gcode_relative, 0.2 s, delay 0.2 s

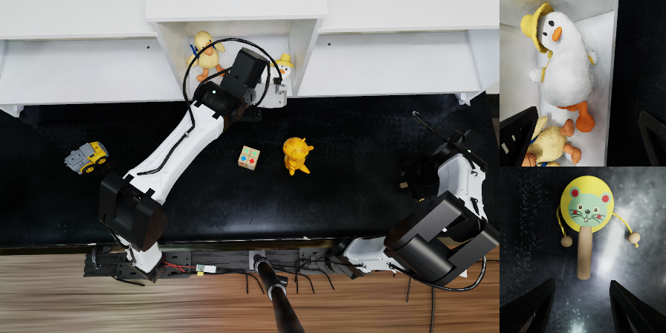R 205 -467 47, 2 -11 -99, -97 -25 1, 50. L 435 -32 174, 56 -28 -78, -81 0 -59, 91. Camera 53 -1 870, 25 -2 -97, -3 -100 2

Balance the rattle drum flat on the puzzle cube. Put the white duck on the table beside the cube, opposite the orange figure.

T1 G91 G1 X0.0 Y0.0 Z0.0 A0.0 B0.0 C0.0 S48.9
T2 G91 G1 X-0.6 Y0.1 Z0.2 A0.1 B-0.2 C0.0 S92.0
